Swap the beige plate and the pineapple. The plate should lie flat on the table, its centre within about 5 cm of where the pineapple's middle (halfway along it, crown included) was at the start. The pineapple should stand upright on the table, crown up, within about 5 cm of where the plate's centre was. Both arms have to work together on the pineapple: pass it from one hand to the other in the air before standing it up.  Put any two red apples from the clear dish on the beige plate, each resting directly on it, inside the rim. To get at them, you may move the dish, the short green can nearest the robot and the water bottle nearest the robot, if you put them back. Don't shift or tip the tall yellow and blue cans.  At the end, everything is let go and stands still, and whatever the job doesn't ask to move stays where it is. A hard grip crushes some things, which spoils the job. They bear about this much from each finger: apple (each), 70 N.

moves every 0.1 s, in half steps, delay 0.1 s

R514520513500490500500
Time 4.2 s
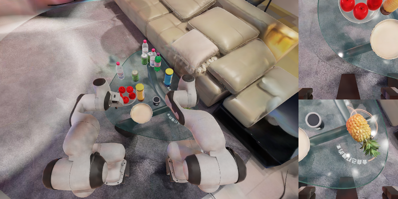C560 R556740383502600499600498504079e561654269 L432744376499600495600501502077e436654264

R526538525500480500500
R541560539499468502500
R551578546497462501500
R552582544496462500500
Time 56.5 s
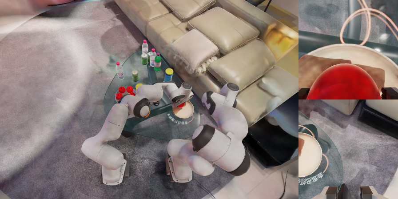C560 R620753378500600500588500452026e568649284 L572808419502600501586498551079e478706362

hold
L497498501
hold
hold
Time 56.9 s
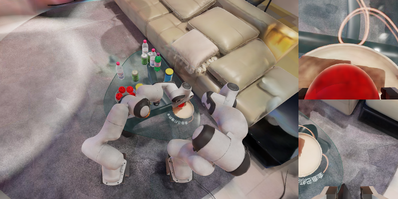C560 R620753378500600500588500452026e568649284 L572808419502600501587497550078e478706362

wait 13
L498472499
L496446498
L487420500
L477404498497502501500
L446404501495506502500
L422408506492508503500
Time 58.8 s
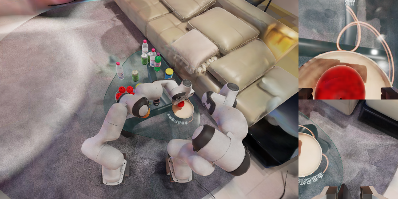C560 R620753378500600500588500452026e568649284 L571798422503600504587495549078e476701361

L405426509490510502500
L399440508490510502500
L401450504490510502500
L424466493490508502500
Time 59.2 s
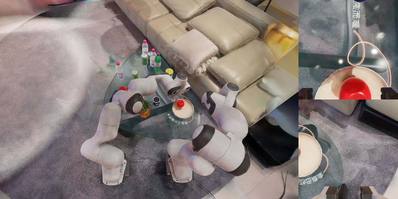C560 R620753378500600500588500452026e568649284 L560787427504600503589495545078e468692361

L430464489493508501500
L430462489493508501500
L421456494494510499500
L433462493494508499500
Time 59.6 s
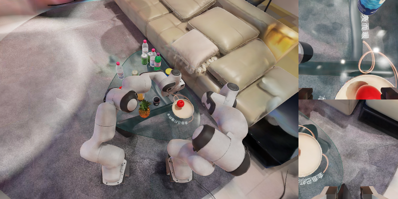C560 R620753378500600500588500452026e568649284 L549782430503600502591497542078e461685360

L428458493494508499500
L427456490494508499500
L424452489494508499500
L436458486494506499500
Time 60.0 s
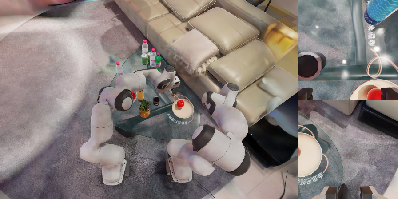C560 R620753378500600500588500452026e568649284 L538776433504600501593496538078e454680358

L416446485496508500500
L399434486496512500500
L377420484496514500500
L363410482495514502500
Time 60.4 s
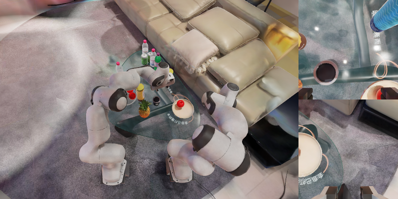C560 R620753378500600500588500452026e568649284 L526769435505600500594496533078e447673354

L357406475495514502500
L360406468496514503500
L376426464496512503500
L389446464496512505500
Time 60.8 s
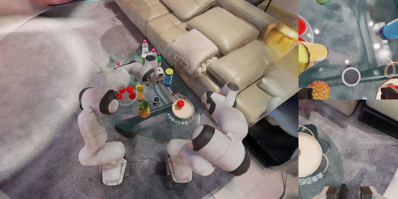C560 R620753378500600500588500452026e568649284 L505755437505600500596495527078e439663344

L402462465496510505500
L431478468495508502500
L432492470495508502500
L426504474496508500500
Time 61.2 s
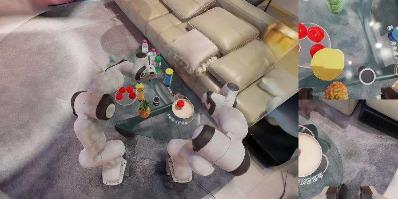C560 R620753378500600500588500452026e568649284 L490749436504600501597496522078e436657335

L415510478496508500500
L430510480497506501500
L430518485498506499500
L429526487500508500500
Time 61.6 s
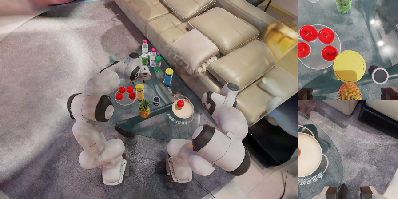C560 R620753378500600500588500452026e568649284 L478750435502600499598498518078e435655332

L421534490501508498500
L436530490
L436536490501504498500
L436542490501506498500
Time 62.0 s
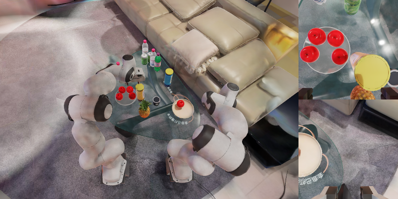C560 R620753378500600500588500452026e568649284 L467754435502600500599498514078e433655331

L431550492500506500500
L443544493
L443550495500506500500
L443558500500506500500
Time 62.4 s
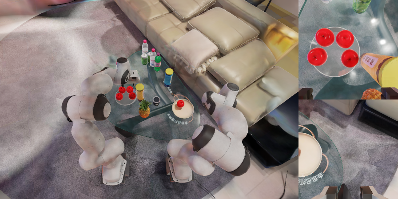C560 R620753378500600500588500452026e568649284 L457760435502600500599498512078e431655331

L437568503500508500500
L450560503500506500500
L449566505
L449570505501506498500
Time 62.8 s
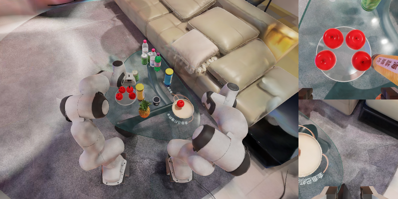C560 R620753378500600500588500452026e568649284 L448767435501600501600499509078e428657334

L445576505501506498500
L454566505501506498500
L458562505
L467554504498504499500
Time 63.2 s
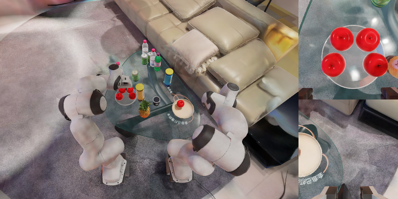C560 R620753378500600500588500452026e568649284 L440776436501600502600499507078e424659338

L471548504
L475544506500504500500
L479538508
L486530507
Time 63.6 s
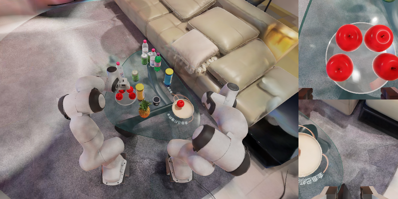C560 R620753378500600500588500452026e568649284 L435782436501600502600499505078e421662340

L489526506
L489524506
L488524507
L486526507501502498500
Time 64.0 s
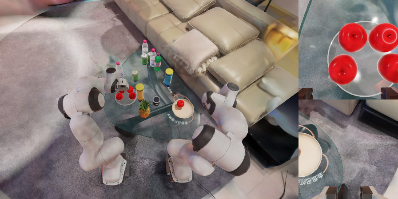C560 R620753378500600500588500452026e568649284 L433784436500600502600499504078e420663342

L488528507
L490524507
L493520506
L497514505
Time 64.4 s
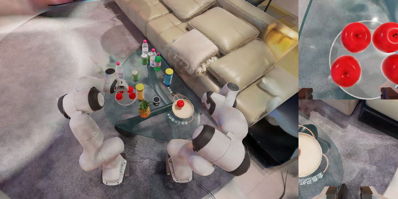C560 R620753378500600500588500452026e568649284 L432786436501600502600499504078e419664343

L497512505
L499510506
L497510505
L497508505
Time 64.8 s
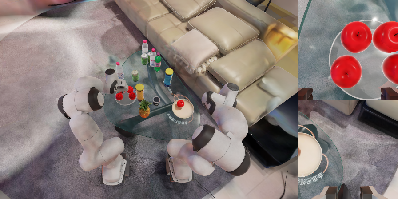C560 R620753378500600500588500452026e568649284 L431787436501600502600499504078e419664343

L497504505
L500502504
hold
hold
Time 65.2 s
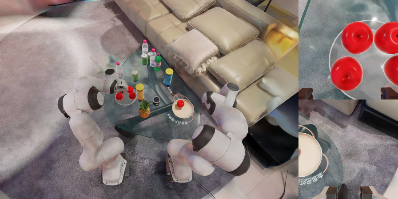C560 R620753378500600500588500452026e568649284 L431788437501600502600498504078e418665344

hold
hold
L500524500
L500548500
L500564500
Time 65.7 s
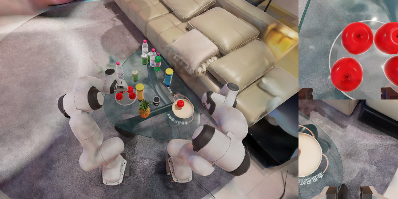C560 R620753378500600500588500452026e568649284 L431789437501600503600499503078e418666345

L502570501
L505564504
L506552507
L505534509
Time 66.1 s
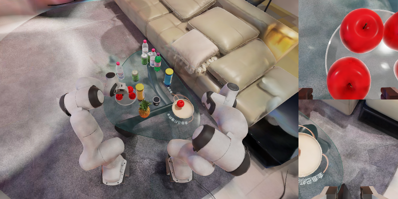C560 R620753378500600500588500452026e568649284 L430798436502600502600498501078e416670349

L505526509
L503522508
L504522506
L505518504
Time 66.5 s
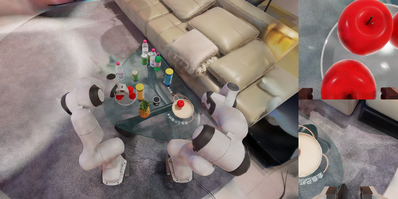C560 R620753378500600500588500452026e568649284 L431803437502600502600498501078e416673352

L505518504
L505518504
L502518505
L502518505
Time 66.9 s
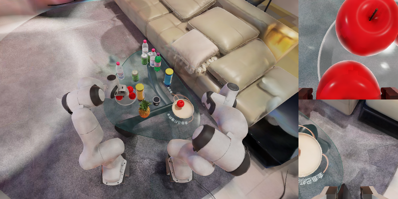C560 R620753378500600500588500452026e568649284 L431806437502600502600498501078e416674354

L502514505
L504508506
L505504504
L505500504
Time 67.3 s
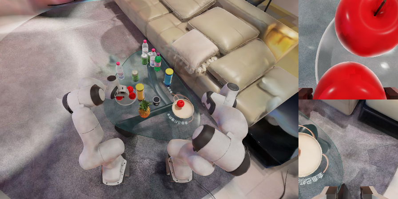C560 R620753378500600500588500452026e568649284 L431808437502600502600498501078e415675355

L503498504
L503498504
L503500504499496502495
L502500501499498502495
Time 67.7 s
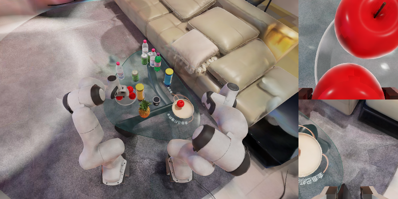C560 R620753378500600500588500452026e568649284 L431808437502600502600498502075e416676355

L500500500499500502493
L498500499499500502493
L498500499500500500493
L498500499500500500493
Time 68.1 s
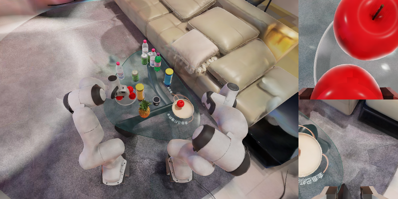C560 R620753378500600500588500452026e568649284 L431808438501600502600499503067e416676355

L498500499500500500495
L498500499500500500495
L498500499500500500506
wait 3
L500474500
L500448500
L504420497
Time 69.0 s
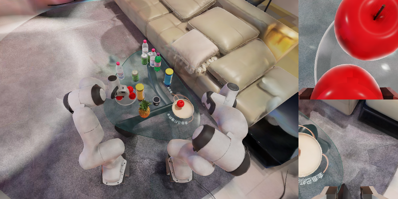C560 R620753378500600500588500452026e568649284 L431807438501600502600499503067e416675355

L510396493
L524380487498504495500
L534376479497506492500
L551366466498508490500
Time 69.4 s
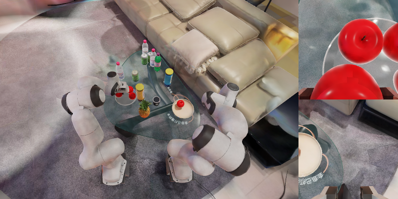C560 R620753378500600500588500452026e568649284 L432796440501600504600499505067e418670350

L562360458499510488500
L573356452499512488500
L579354449499514488500
L588362444498514490500
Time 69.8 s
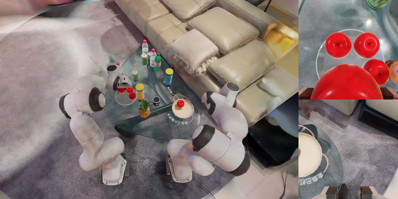C560 R620753378500600500588500452026e568649284 L442777440508600504600492502067e422662340

L595372443500514491500
L592398444499514493500
L587422446500512496500
L581440450500512496500
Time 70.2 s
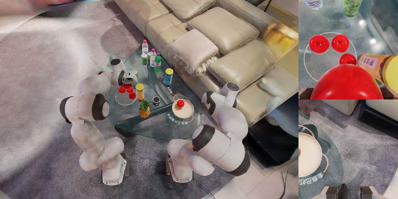C560 R620753378500600500588500452026e568649284 L457759436513599505599487498067e430655330

L558462456497510496500
L562470458497510496500
L568472459497510496500
L582470457499510497500
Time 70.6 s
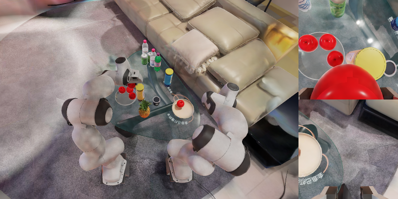C560 R620753378500600500588500452026e568649284 L467752433514599505599486495067e434652325

L567474461498508499500
L571476461498506499500
L576478460498506499500
L587480461496506498500
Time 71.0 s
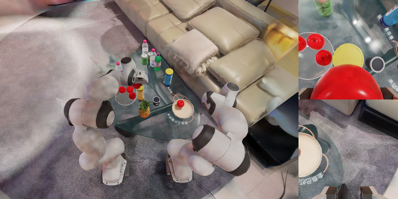C560 R620753378500600500588500452026e568649284 L478749430515599505598485490067e437652323

L572484465
L575486467
L579488468497504501500
L589492466
